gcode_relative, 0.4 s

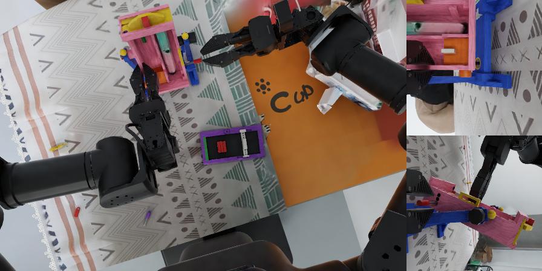R 461 -134 108, 4 97 -26, 99 -6 -9, 19. L 466 34 139, 87 -4 -49, 5 100 0, 7. Camera 271 -55 808, -1 -1 -100, -31 -95 1

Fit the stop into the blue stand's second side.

T1 G91 G1 X-0.3 Y-10.5 Z2.9 A0.0 B0.0 C0.0 S20.2
T2 G91 G1 X0.0 Y0.0 Z0.0 A0.0 B0.0 C0.0 S0.0
